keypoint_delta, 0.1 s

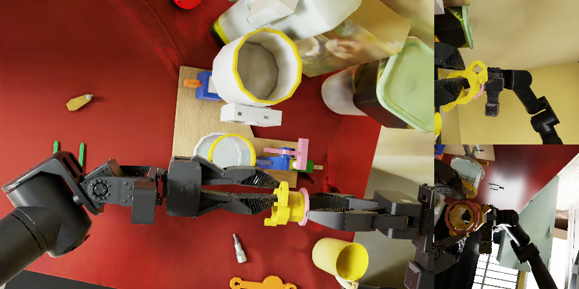R 389 619 -88, -95 29 6, -30 -94 -17, 55. L 343 630 -62, 95 -29 -7, -2 16 -99, 10. Camera 868, 37 93 1, 93 -37 0

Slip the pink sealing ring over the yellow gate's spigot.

R496501500488462493512538507 L500500500500498509500502490
